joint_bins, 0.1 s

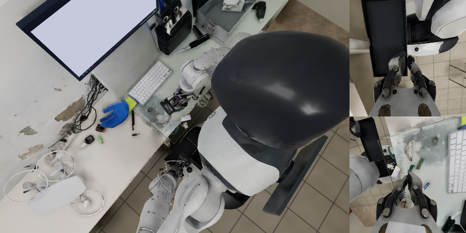R joints -20 -56 23 -122 -17 5 87, 296 0 142, 4 39 -92, 98 -21 -5, 0. L joints 53 3 6 -135 80 -21 -9, 78 216 -25, -5 -53 -85, -100 9 1, 2. Camera 147 190 983, 14 -16 -98, -76 -65 0

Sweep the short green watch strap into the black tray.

129 115 118 139 127 126 127 0 125 118 125 128 119 127 117 0
